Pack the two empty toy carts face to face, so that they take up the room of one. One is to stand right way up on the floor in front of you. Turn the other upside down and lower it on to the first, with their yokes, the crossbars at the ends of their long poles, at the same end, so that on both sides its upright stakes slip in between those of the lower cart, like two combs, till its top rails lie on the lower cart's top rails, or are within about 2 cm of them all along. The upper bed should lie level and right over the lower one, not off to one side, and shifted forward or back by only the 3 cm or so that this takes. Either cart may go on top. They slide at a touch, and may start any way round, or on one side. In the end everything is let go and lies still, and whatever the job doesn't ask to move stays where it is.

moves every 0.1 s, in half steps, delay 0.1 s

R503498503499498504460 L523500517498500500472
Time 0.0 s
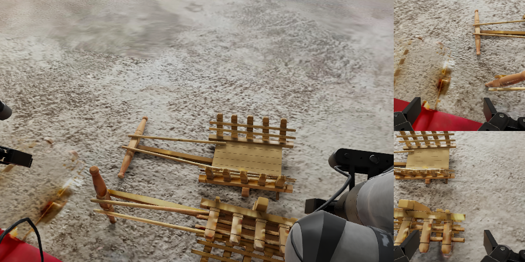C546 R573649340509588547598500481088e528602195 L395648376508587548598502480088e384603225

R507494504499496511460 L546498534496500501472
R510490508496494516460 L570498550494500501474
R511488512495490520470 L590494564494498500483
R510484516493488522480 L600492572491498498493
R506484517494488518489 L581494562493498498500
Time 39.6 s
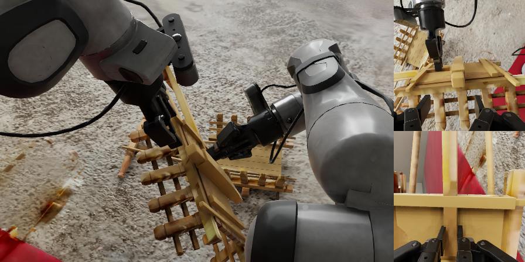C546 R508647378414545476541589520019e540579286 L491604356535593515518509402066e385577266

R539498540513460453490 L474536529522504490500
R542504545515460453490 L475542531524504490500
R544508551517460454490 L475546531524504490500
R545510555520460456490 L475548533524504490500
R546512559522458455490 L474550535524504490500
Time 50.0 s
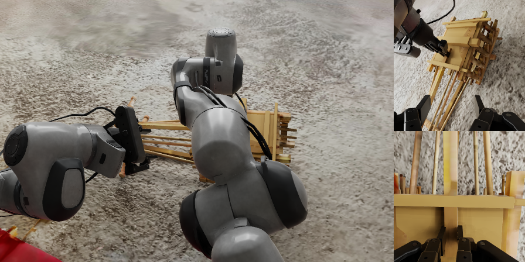C546 R522695451504600505516494598020e520622327 L473658397553563557525552419066e376575280

R508494508501498496527
R507490511501498496518
R507490511501498496509
R507490511
R508492508
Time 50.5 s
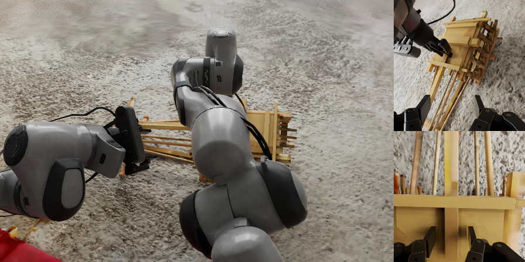C546 R521695451504600505516494599049e520622327 L473658397553563557525552419066e376575280

R510498506
R511502503
R509504502
R506504500
hold
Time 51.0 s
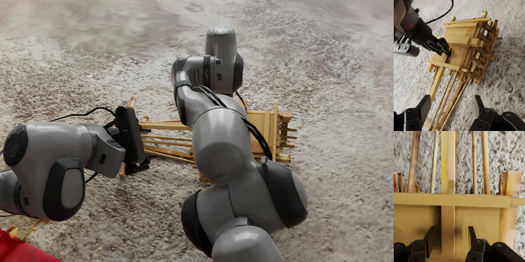C546 R522694452505600506515494599049e521623328 L473658397553563557525552419066e376575280

R499482496
R499464494
R495436481
R494416467
R486398437
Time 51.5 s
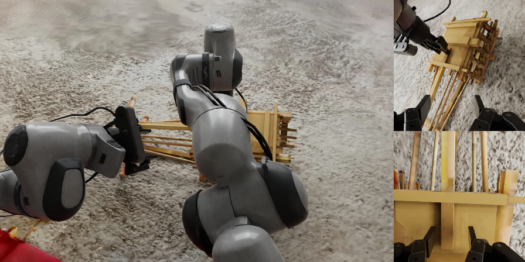C546 R523691452507600506514493599049e521623328 L473658397553563557525552419066e376575280

R478388411
R472400389497504505500
R469416376496504507500
R475452393496504509500
R484484418496504509500e498414426
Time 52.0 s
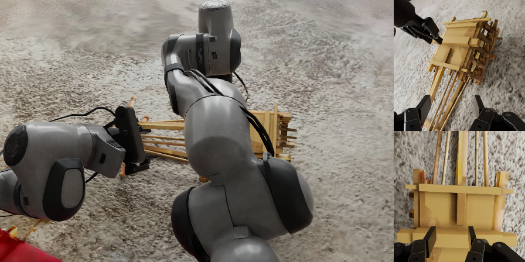C546 R521671443510599508513491599049e518610319 L473658397553563557525552419066e376575280

R490508443496504509500
R495520462498504509500
R491520471500504508500
R486516477500504506500
R487512474500504506500
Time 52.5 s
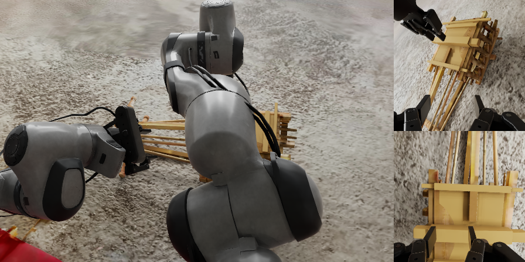C546 R520669438508599507514492599049e517603313 L473658397553563557525552419066e376575280

R496514474497504505500
R508520475495504503500
R516524480494504501500
R517524487
R512518497
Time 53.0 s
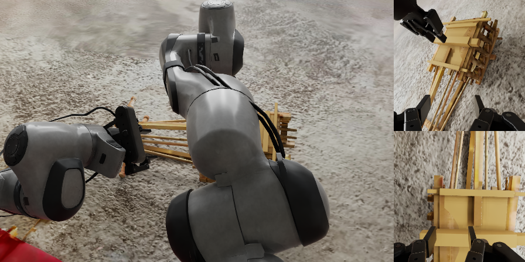C546 R518668435505600507515492599049e518599310 L473658397553563557525552419066e376575280

R504508501
R501500506
R498496507
R498496507
R500496506
R500496506
R500496506
R501498506
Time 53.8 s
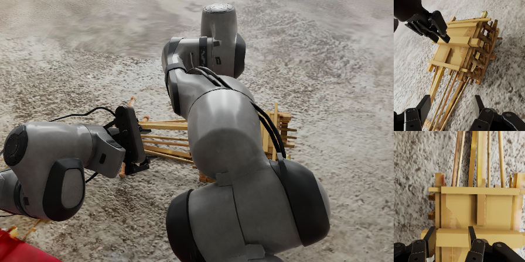C546 R519671434505600506516493598049e518599310 L473658397553563557525552419066e376575280

R501500504
R503502503
R502504501
R502504501
R502504501
R502502501
hold
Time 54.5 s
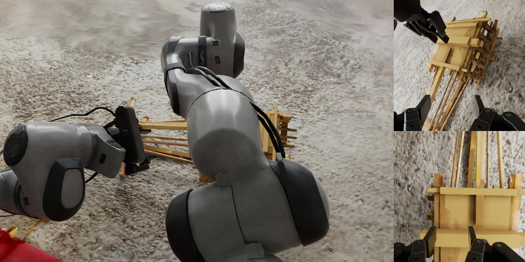C546 R518670435505600506516493599049e518599310 L473658397553563557525553419066e376575280

R504500501
R504498499
R503498497
hold
hold
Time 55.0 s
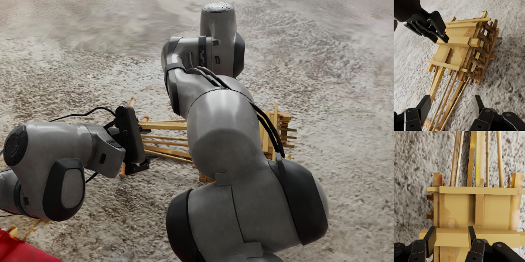C546 R519671435506600506516493598049e518600311 L473658397553563557525553419066e376575280

hold
hold
hold
hold
hold
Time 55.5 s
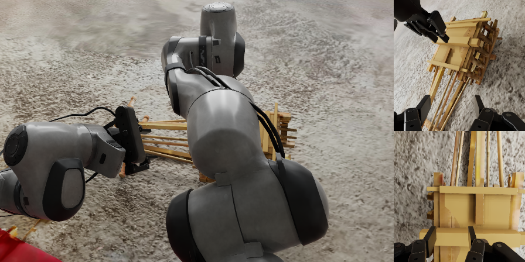C546 R519670435506600506516493598049e518600311 L473658397553563557525553419066e376575280

hold
hold
hold
hold
hold
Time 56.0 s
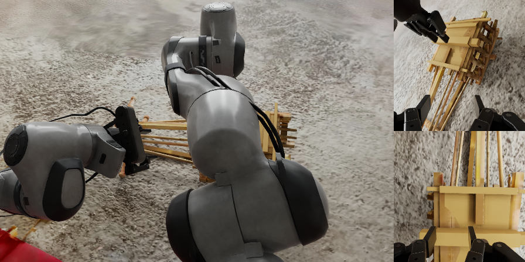C546 R519670435506600506516493598049e518600311 L473658397553563557525553419066e376575280

hold
hold
hold
hold
hold
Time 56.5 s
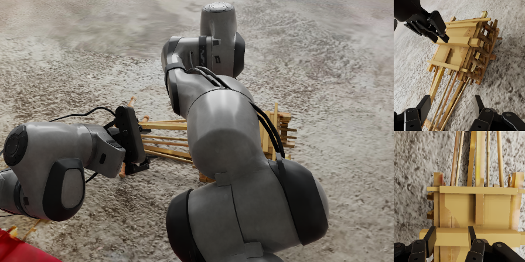C546 R519670435506600506516493598049e518600311 L473658397553563557525553419066e376575280

done
